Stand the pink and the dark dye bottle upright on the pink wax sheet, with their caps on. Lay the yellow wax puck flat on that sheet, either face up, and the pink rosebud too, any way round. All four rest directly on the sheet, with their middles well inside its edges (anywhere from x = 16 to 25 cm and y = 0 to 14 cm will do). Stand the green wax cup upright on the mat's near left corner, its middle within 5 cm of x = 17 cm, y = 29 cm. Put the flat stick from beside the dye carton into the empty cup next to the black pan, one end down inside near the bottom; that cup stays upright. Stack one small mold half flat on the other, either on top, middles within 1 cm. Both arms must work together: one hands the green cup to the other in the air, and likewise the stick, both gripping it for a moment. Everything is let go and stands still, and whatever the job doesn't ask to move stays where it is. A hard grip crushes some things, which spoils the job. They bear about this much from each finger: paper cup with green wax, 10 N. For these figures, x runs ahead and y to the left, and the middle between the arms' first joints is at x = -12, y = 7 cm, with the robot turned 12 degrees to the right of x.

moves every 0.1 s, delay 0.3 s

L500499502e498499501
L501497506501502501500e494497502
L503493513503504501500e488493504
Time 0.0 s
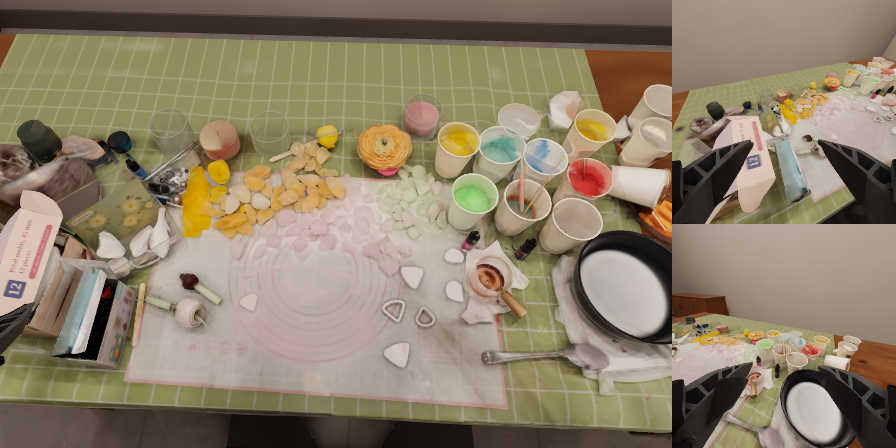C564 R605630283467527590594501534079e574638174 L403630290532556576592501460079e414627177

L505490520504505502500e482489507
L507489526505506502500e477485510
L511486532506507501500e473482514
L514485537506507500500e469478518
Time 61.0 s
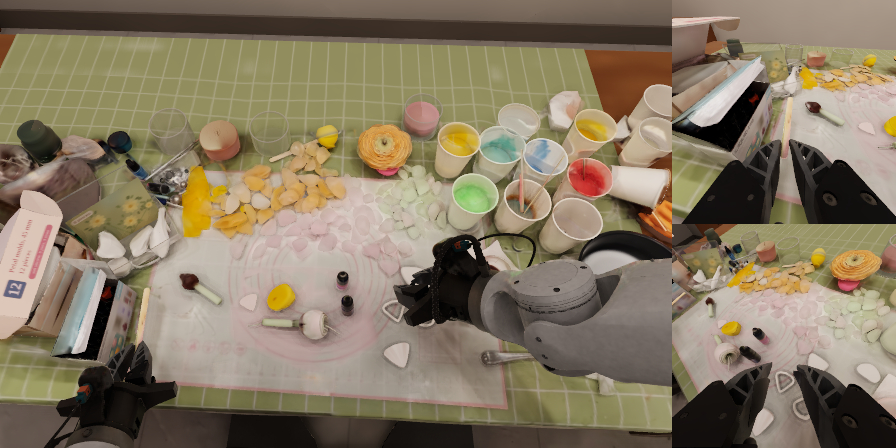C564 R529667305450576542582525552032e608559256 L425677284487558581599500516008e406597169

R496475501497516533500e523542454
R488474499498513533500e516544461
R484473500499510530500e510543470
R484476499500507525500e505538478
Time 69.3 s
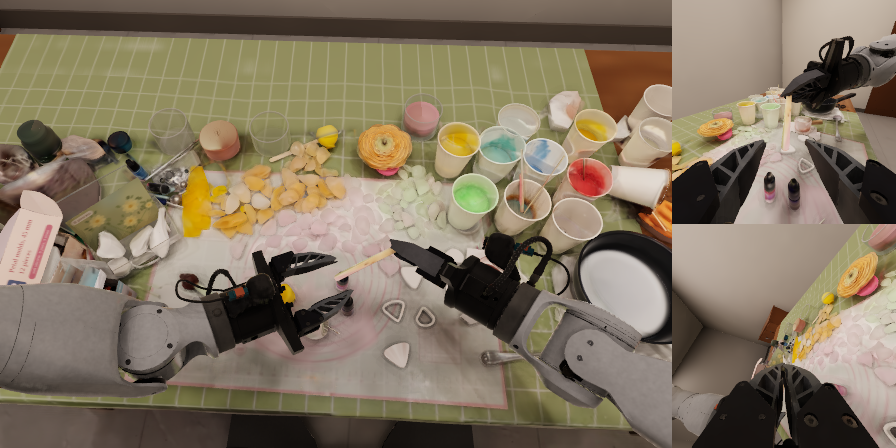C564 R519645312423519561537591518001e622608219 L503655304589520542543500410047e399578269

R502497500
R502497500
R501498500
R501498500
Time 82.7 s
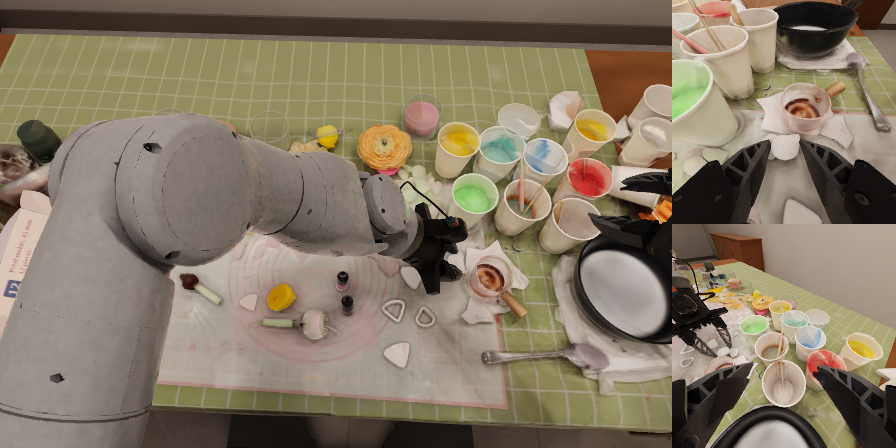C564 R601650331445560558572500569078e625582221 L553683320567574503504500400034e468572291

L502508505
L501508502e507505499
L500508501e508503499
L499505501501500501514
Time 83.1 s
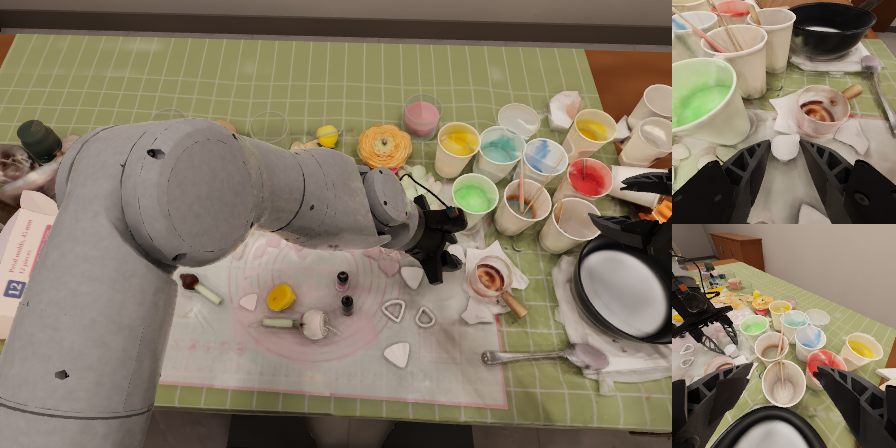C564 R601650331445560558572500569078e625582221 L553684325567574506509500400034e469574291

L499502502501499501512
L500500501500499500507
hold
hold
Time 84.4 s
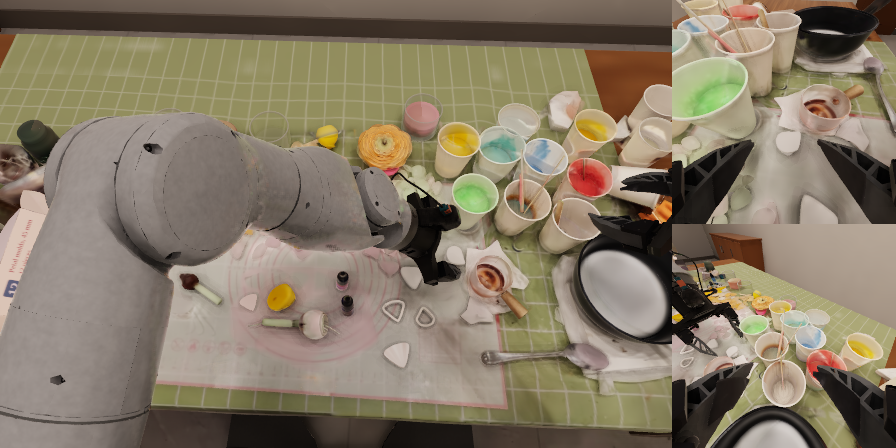C564 R601650331445560558572500569078e625582221 L551682326568573509513500401078e468571291

L499488507501492496500
L499488508502492496500
L498489508502491496500
L499488507501491495500e500492498
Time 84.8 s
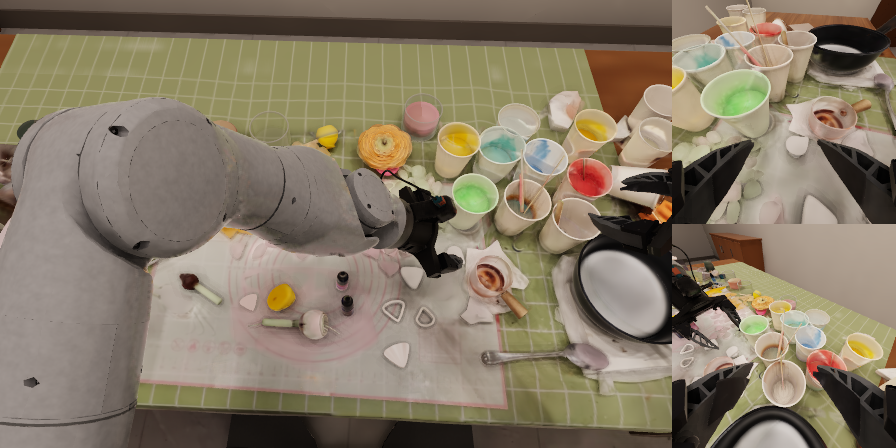C564 R601650331445560558572500569078e625582221 L550677329570569518524501403078e465568291

L499488507501492495500e500492498
L497489508502492497500
L497489507501491497500
L499488507502492496500
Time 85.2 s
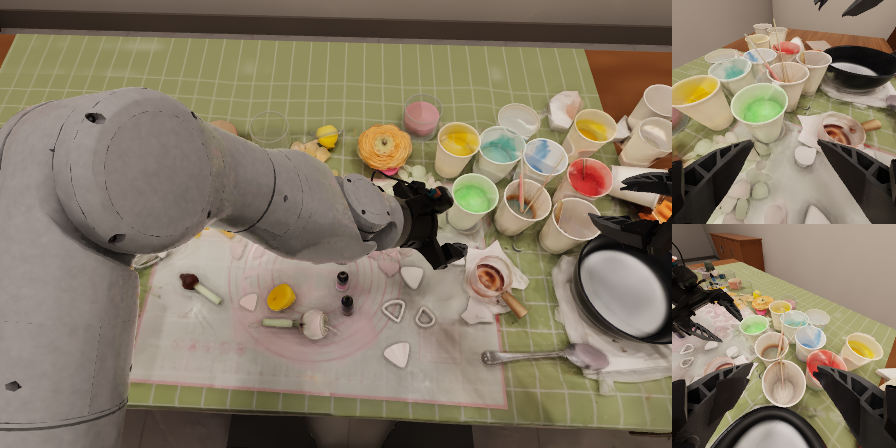C564 R601650331445560558572500569078e625582221 L549672333571564529537501407078e463565290

L499488508502492495500
L499488508501492496500
L500493504501495498500
L501497500
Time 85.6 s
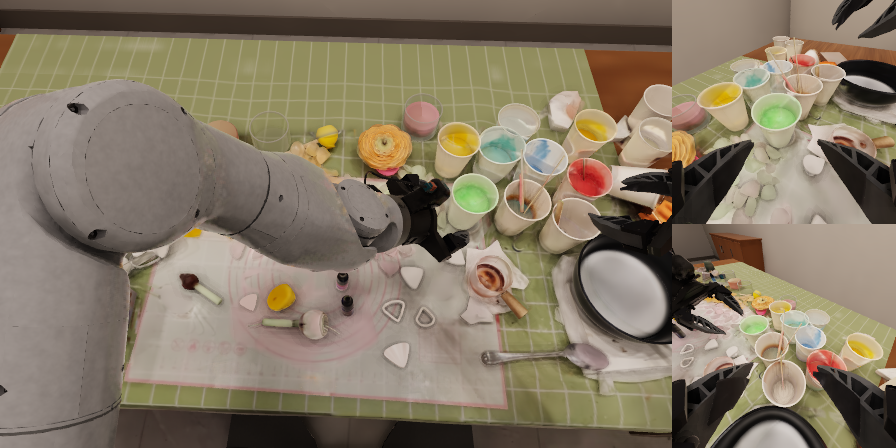C564 R601650331445560558572500569078e625582221 L548668336570560539549501413078e462563290

L501499499
hold
hold
hold
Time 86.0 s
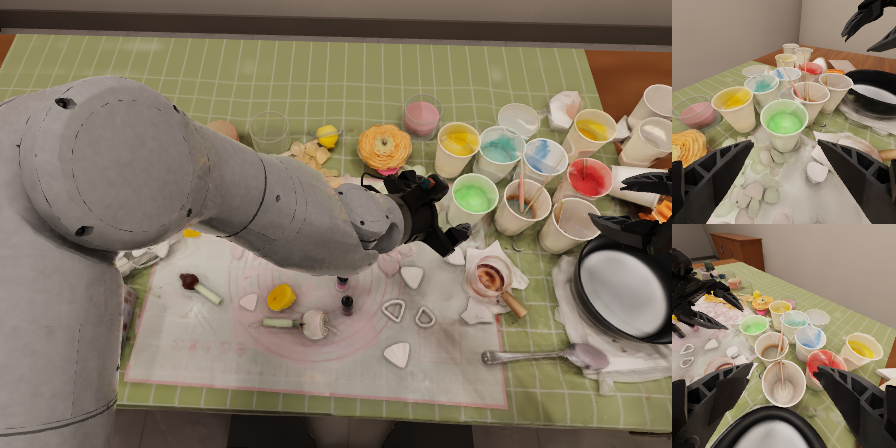C564 R601650331445560558572500569078e625582221 L548666338569558544554501416078e461563290

hold
L504503503
L507506506
L509508506
L509508506
L510508506
L510508506
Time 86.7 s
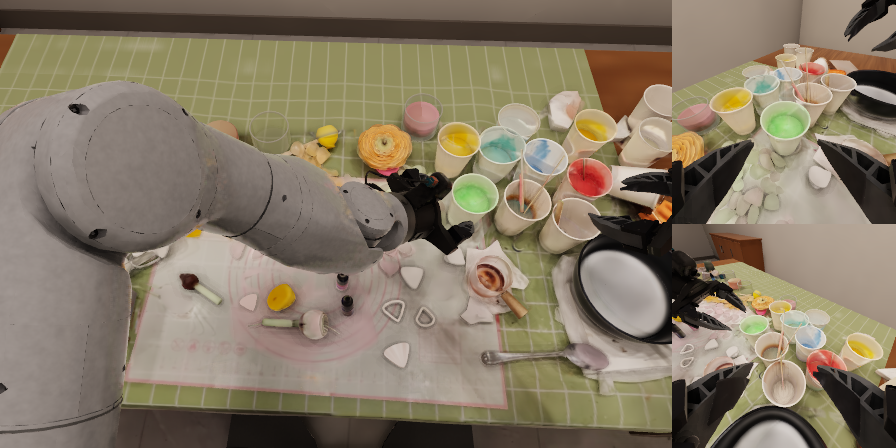C564 R601650331445560558572500569078e625582221 L550667340569557545554501416078e462565290

L510508505
L509509505
L509509506e513508500
L510508506e513508499
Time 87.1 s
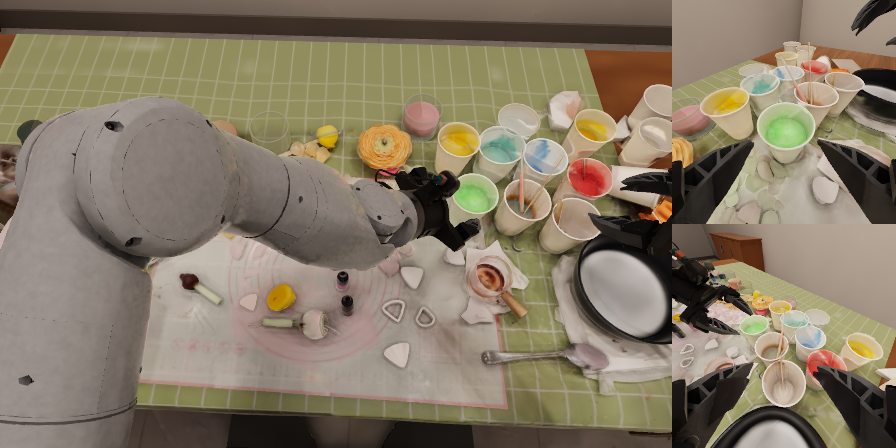C564 R601650331445560558572500569078e625582221 L553670342569557545554501416078e465569291

L505505504
L504506503
L505507504
L504506503
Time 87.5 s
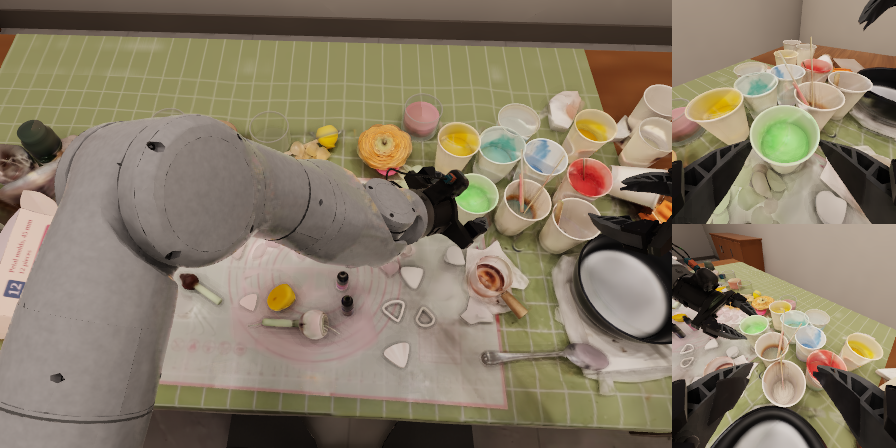C564 R601650331445560558572500569078e625582221 L557672344569557544554500416078e469572291

L503505503
L504506504
L504505503
L501503501499500500495
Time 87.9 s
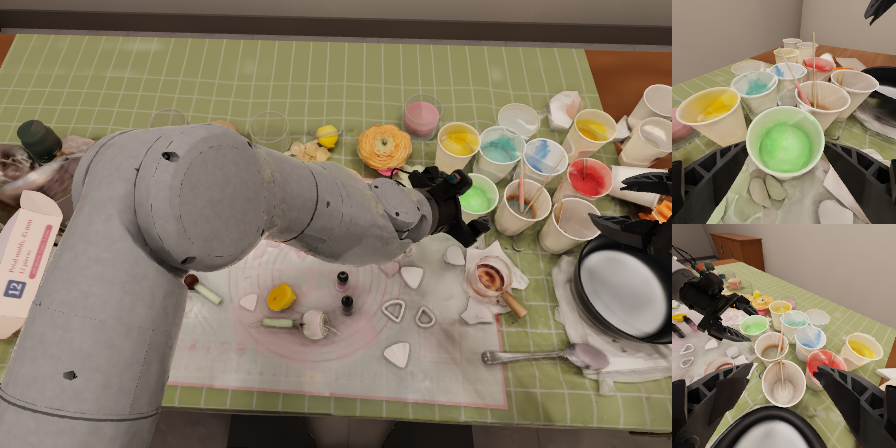C564 R601650331445560558572500569078e625582221 L559674345569557544554501416078e471575291

L500502500499500500495
L499501500500500500495
L499501500500500500495
L499501500500500500495
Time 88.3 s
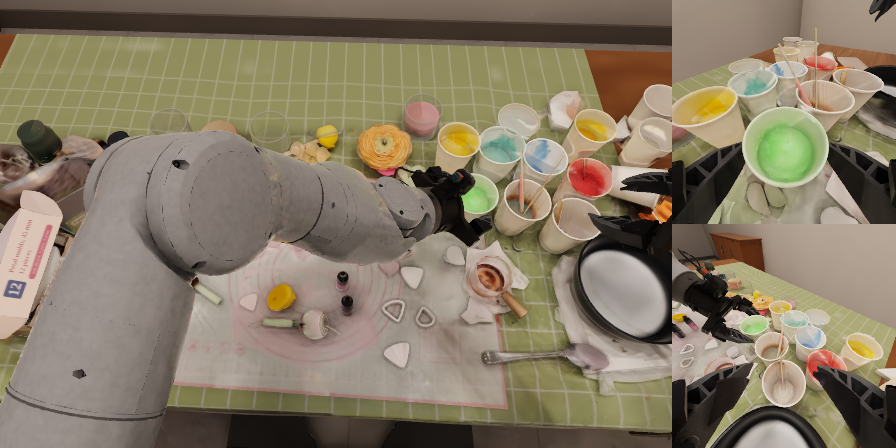C564 R601650331445560558572500569078e625582221 L561675346569557544554500416075e472576291

hold
hold
hold
L499496500
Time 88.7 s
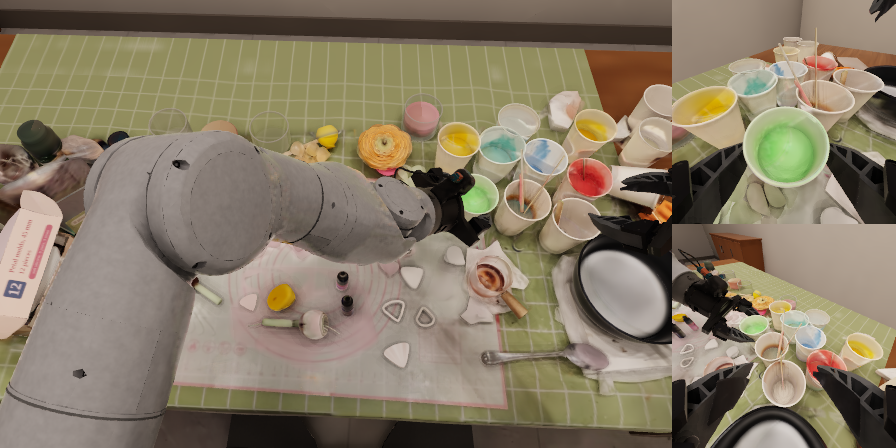C564 R601650331445560558572500569078e625582221 L561675346569557544554500416070e472576291

L500491500
L501486501
L502484501
L502484501
L502484500
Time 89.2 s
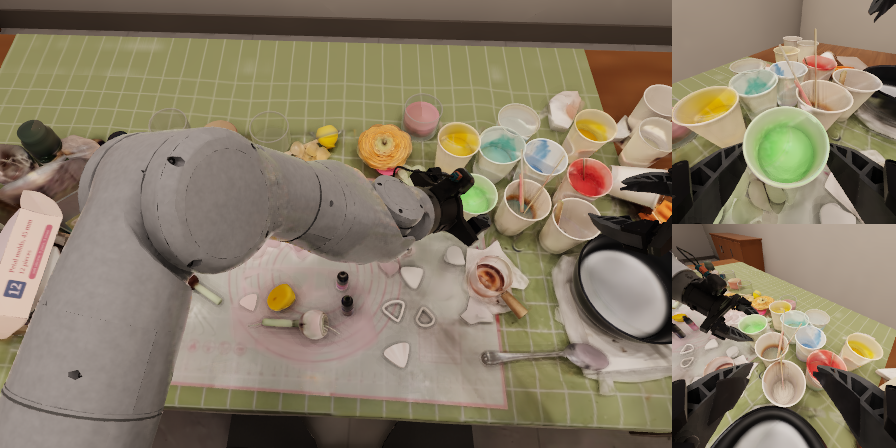C564 R601650331445561558572500569078e625582221 L560674346569558544554500416070e471575291

L502489501
L502494501
L502497501
L502497501
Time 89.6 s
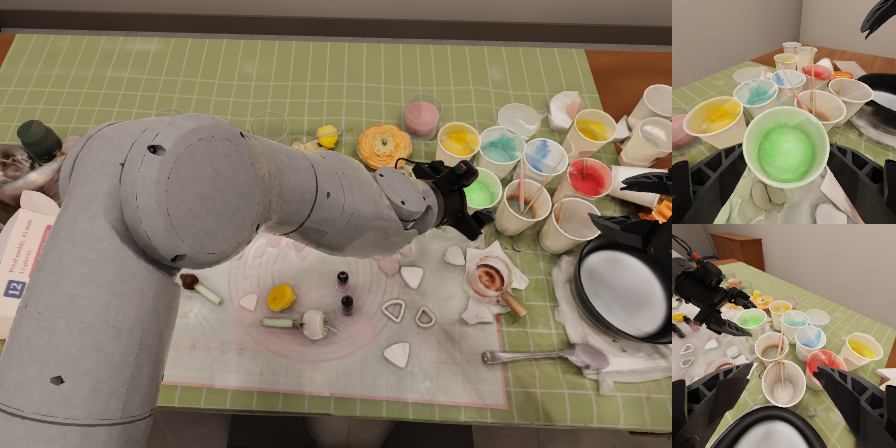C564 R601650331445561558572500569078e625582221 L560669346569558544554500416070e470571290

L502497501
L502497501
L501497501
L501498501
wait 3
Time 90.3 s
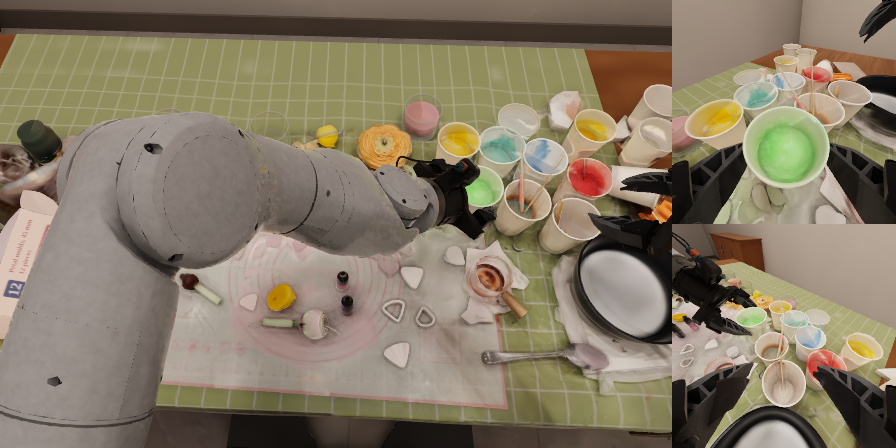C564 R601650331445561558572500569078e625582221 L560668346569558544554500416070e470570290

hold
L494497501501502500500e495497500
L477490503503508500500e482488500
L452483502505514502500e466478499
L430479494505518503500e452469494
L419477477502521503500e444466488
L415479458499523503500e441466481
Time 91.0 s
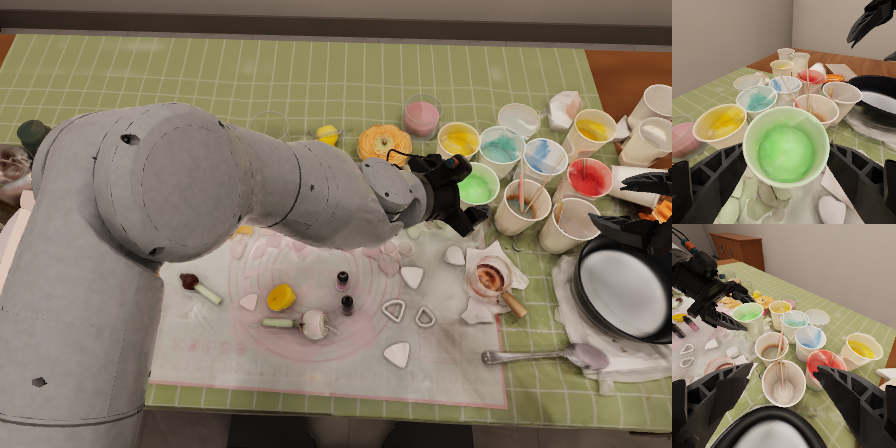C564 R601650331445560558572500569078e625582221 L555665346573556539546502411070e464567290

L419481443497523502500e443471476
L430484437495521501500e450477474
L448487444495516500500e461484477
L469492464497509499500e476491484
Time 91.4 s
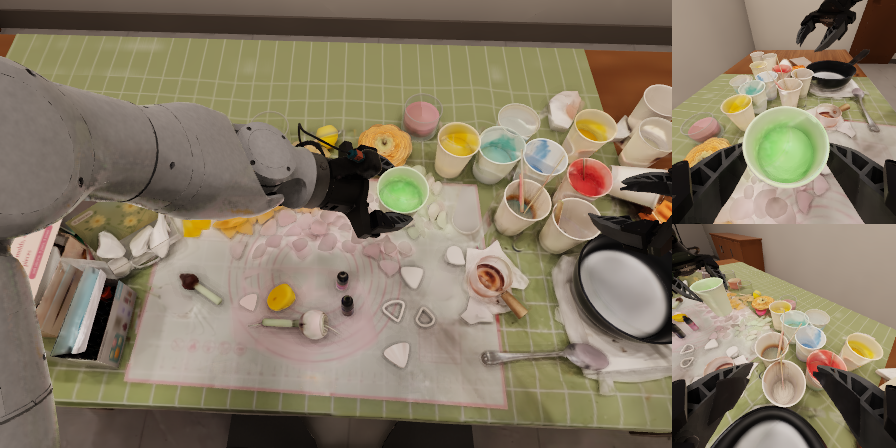C564 R601650331445560558572500569078e625582221 L523655334581557513513506401070e443555286

L488497485498503499500e491497494
L496501496
L499501498
L499501498
